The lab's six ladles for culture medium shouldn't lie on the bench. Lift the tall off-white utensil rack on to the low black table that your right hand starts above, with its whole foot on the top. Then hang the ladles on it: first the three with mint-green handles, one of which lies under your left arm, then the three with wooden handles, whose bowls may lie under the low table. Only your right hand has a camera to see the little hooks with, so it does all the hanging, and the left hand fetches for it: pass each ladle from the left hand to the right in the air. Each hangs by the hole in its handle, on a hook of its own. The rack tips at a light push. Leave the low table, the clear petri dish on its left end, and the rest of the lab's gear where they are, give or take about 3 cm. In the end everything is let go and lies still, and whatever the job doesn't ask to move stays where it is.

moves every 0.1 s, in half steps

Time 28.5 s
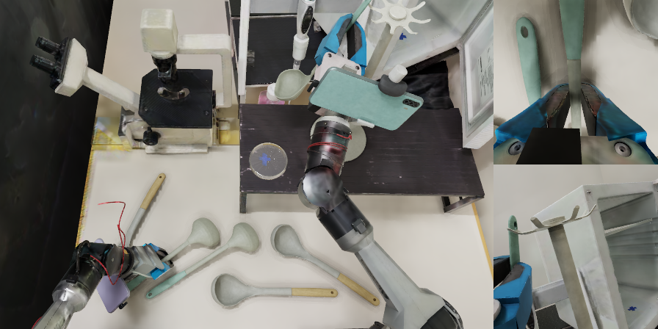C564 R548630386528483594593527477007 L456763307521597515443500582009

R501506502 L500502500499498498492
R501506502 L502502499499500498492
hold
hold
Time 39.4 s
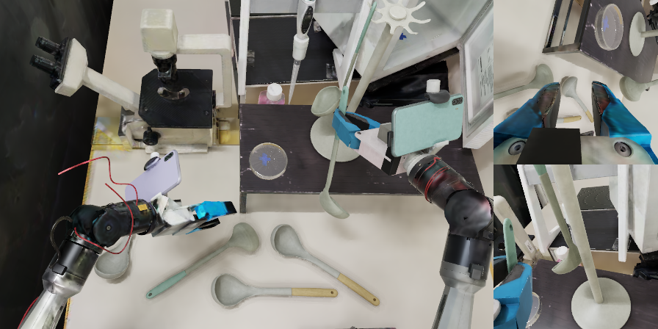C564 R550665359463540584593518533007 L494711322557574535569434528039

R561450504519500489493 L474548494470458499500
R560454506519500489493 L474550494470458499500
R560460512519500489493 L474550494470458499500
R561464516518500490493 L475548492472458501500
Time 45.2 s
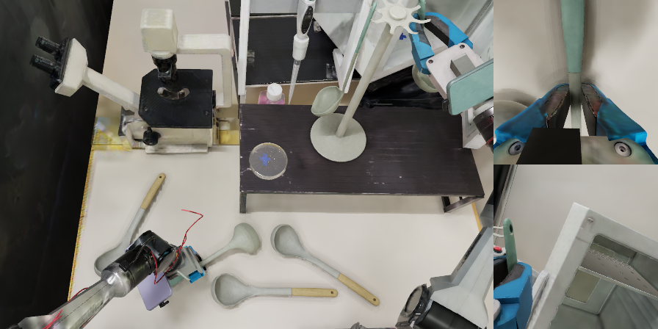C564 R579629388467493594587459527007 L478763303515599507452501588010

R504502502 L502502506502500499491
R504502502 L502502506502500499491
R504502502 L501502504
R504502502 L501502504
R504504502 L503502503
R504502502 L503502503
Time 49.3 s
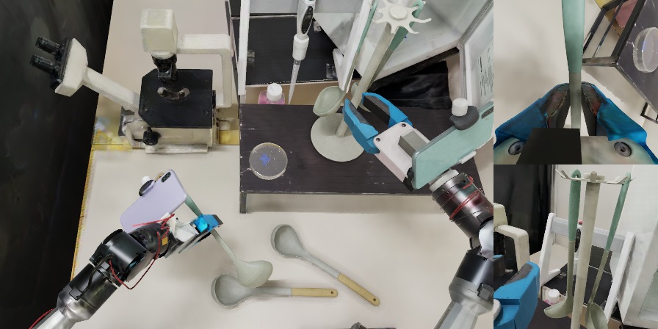C564 R550650355451511587586491550029 L488720320535582545571445544010

R423548458474482519500 L524422516535538504491
R424546460474484519500 L526422515537538503491
R424546457473482520500 L526422515537538503491
R425544458473484520500 L527420514537538503491
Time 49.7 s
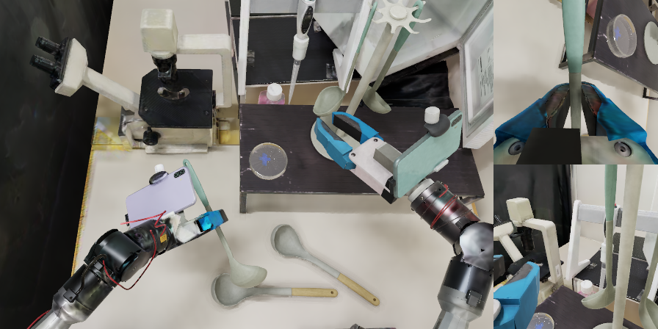C564 R539655349444515581582503557029 L491715322541577549580444521010

R428542459471484519500 L527420514537536503491
R428542459473484518500 L526420512537536503491
R432542460473486518500 L526420512538536505491
R432542460473486518500 L525420511538536505491
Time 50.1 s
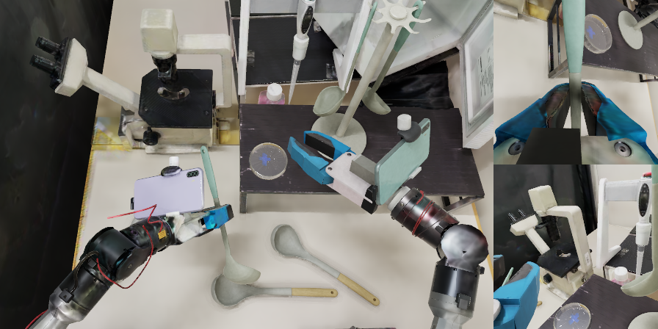C564 R525662342434521572575520563029 L495708325548571552585449491010

R435540461473486518500 L526420509539536506491
R441536464475488516500 L523422509536532506491
R460528474480492514500 L518434506528524502491
R466524479483494511500 L517440504527520501491
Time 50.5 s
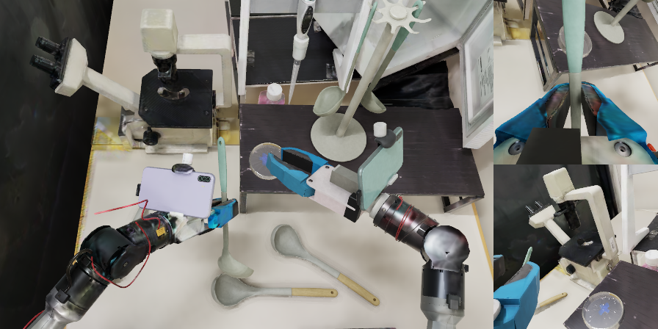C564 R516667336428523565569531565029 L498702326554566553584456469010

R470520481485494510500 L514444504524518501491
R469516482485494510500 L514446504523516499491
R472514482485494510500 L513446502520514499491
R482510489488496508500 L508450501516510497491
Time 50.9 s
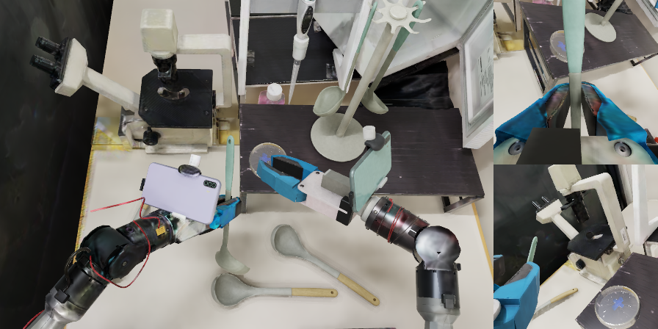C564 R512669333425524561566537566029 L500699326556563553582462458010

R487510490490498506500 L508452501515508496491
R484510490490498506500 L508454501513508497491
R482512489490496506500 L508452501514508498491
R482512489490496506500 L507452502516508497491
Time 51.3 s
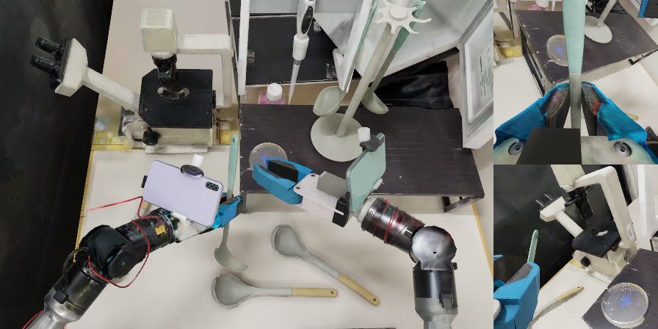C564 R510670332423524560564540566029 L501698327558562554581465453010

R485512489490496506500 L508454501514508498491
R487510490490498506500 L507458499513508497491
R490506495491498505500 L507460499510506497491
R493504495494500505500 L507462499509504495491
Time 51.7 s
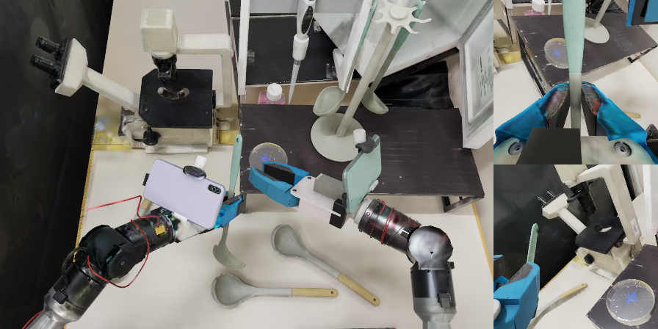C564 R508671331422525558563542566029 L501697327558561554580468449010

R495502497494500505500 L504462499508502494491
R496504498494500505500 L504462499506502495491
R496502498494500505500 L504464499506502495491
R496502498494500505500 L503470497505500493491
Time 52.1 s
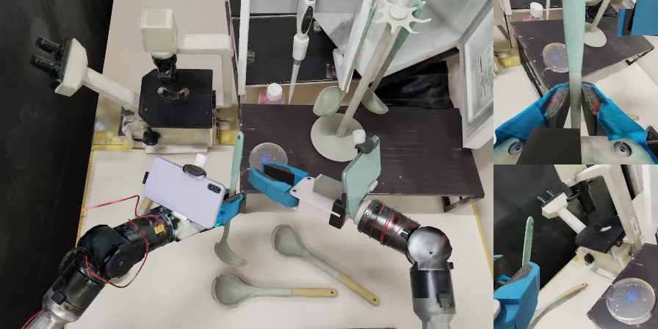C564 R508672331423525558563542565029 L502694327560559555579468448010

R496500498495500504500 L500482497
L499490498
L499494498
hold
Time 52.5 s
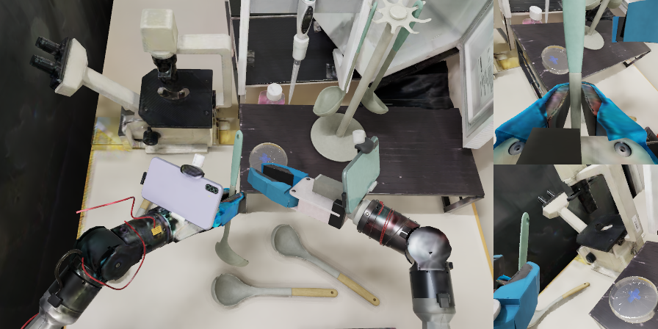C564 R508672330422525558562544565029 L502692327561558555579467448010

hold
hold
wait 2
R488500505493506501500
R477500507486512502500
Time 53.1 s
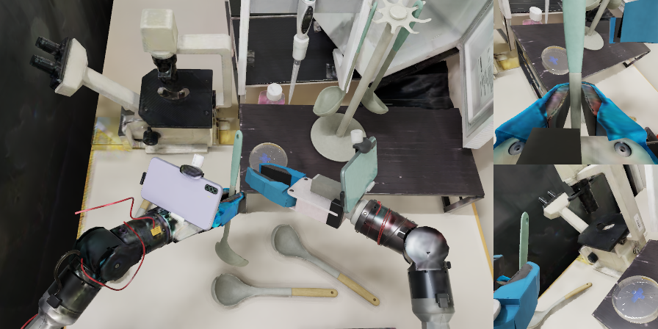C564 R506672330422525558562547563029 L502692327561557555579467448010

R471500512481520503500
R473498515482524500500
R475498526490518501500
R477498535497512500500
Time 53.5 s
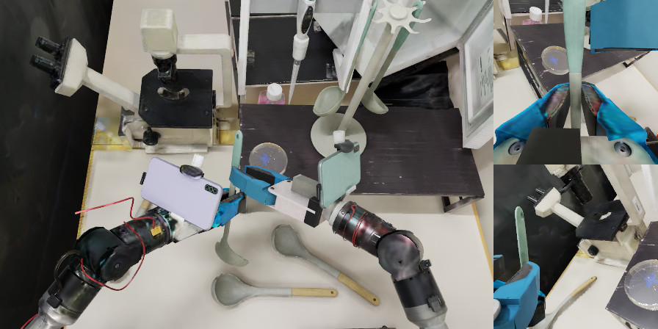C564 R499673331427531561566554552029 L502692327561557555579467448010

R481502537503506497500
R484504534
R493502522
R500496516
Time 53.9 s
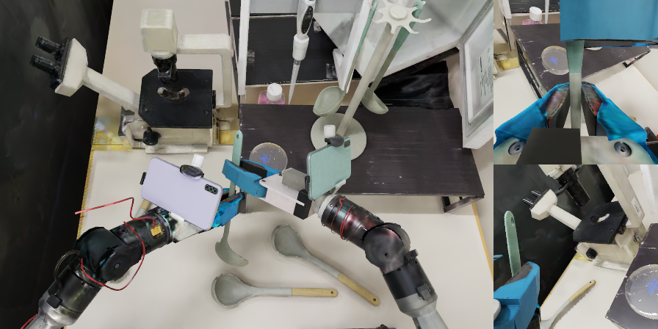C564 R496674335428531562567555550029 L502692327561557555579467448010

R505494512506502498471
R503494510505502496471
R503496510505500496485 L498502501498500501531
R502494506502500499493 L498506501498500501531
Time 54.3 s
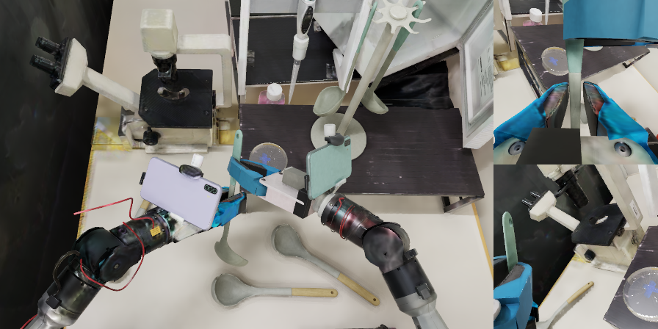C564 R497674336429531563568553551007 L502692327561557556579467448027

R502496506502500499494 L489498491500500503522
R501494502503500500494 L482490481
R500496500 L464476467
L451468452
